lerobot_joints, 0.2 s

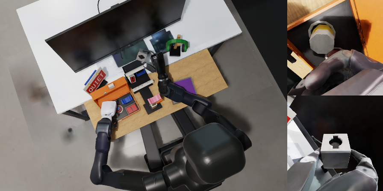R joints -42 -6 33 15 -21 19 -49, 590 -24 257, 82 57 -4, 43 -59 68, 45, tips 17 87 173, 17 147 187, 0 92 117, -19 97 120, -36 104 117. L joints -26 49 -22 -13 33 6 -44, 422 224 66, -6 -29 -96, 93 -37 6, 47, tips -4 87 165, -3 151 177, 10 97 113, 24 100 112, 41 104 109. Camera 177 167 1456, 18 -8 -98, -44 -90 0
{"right_j1.pos": -41.9, "right_j2.pos": -5.6, "right_j3.pos": 33.1, "right_j4.pos": 14.9, "right_j5.pos": -21.2, "right_j6.pos": 18.9, "right_j7.pos": -49.3, "right_grip.pos": 46, "right_thumb_x.pos": 16.5, "right_thumb_y.pos": 87.0, "right_thumb_z.pos": 172.6, "right_index_x.pos": 17.1, "right_index_y.pos": 146.9, "right_index_z.pos": 187.1, "right_middle_x.pos": -0.1, "right_middle_y.pos": 92.5, "right_middle_z.pos": 117.0, "right_ring_x.pos": -18.5, "right_ring_y.pos": 97.4, "right_ring_z.pos": 119.8, "right_little_x.pos": -35.9, "right_little_y.pos": 103.5, "right_little_z.pos": 116.9, "left_j1.pos": -25.7, "left_j2.pos": 48.7, "left_j3.pos": -22.0, "left_j4.pos": -13.1, "left_j5.pos": 32.8, "left_j6.pos": 5.6, "left_j7.pos": -44.1, "left_grip.pos": 49, "left_thumb_x.pos": -4.4, "left_thumb_y.pos": 87.1, "left_thumb_z.pos": 165.3, "left_index_x.pos": -3.4, "left_index_y.pos": 151.2, "left_index_z.pos": 176.7, "left_middle_x.pos": 9.7, "left_middle_y.pos": 97.0, "left_middle_z.pos": 112.7, "left_ring_x.pos": 24.4, "left_ring_y.pos": 100.1, "left_ring_z.pos": 112.2, "left_little_x.pos": 41.2, "left_little_y.pos": 103.8, "left_little_z.pos": 108.7}

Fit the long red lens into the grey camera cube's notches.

{"right_j1.pos": -41.9, "right_j2.pos": -5.6, "right_j3.pos": 33.1, "right_j4.pos": 14.9, "right_j5.pos": -21.2, "right_j6.pos": 18.9, "right_j7.pos": -49.3, "right_grip.pos": 0, "right_thumb_x.pos": 16.6, "right_thumb_y.pos": 86.4, "right_thumb_z.pos": 172.7, "right_index_x.pos": 17.0, "right_index_y.pos": 146.5, "right_index_z.pos": 187.1, "right_middle_x.pos": 0.0, "right_middle_y.pos": 92.5, "right_middle_z.pos": 116.9, "right_ring_x.pos": -18.5, "right_ring_y.pos": 97.4, "right_ring_z.pos": 119.8, "right_little_x.pos": -35.9, "right_little_y.pos": 103.5, "right_little_z.pos": 116.9, "left_j1.pos": -24.6, "left_j2.pos": 47.2, "left_j3.pos": -21.3, "left_j4.pos": -12.5, "left_j5.pos": 34.0, "left_j6.pos": 4.9, "left_j7.pos": -44.0, "left_grip.pos": 56, "left_thumb_x.pos": -4.2, "left_thumb_y.pos": 87.9, "left_thumb_z.pos": 165.1, "left_index_x.pos": -3.4, "left_index_y.pos": 151.1, "left_index_z.pos": 176.7, "left_middle_x.pos": 9.6, "left_middle_y.pos": 97.0, "left_middle_z.pos": 112.7, "left_ring_x.pos": 24.4, "left_ring_y.pos": 100.1, "left_ring_z.pos": 112.2, "left_little_x.pos": 41.2, "left_little_y.pos": 103.9, "left_little_z.pos": 108.6}
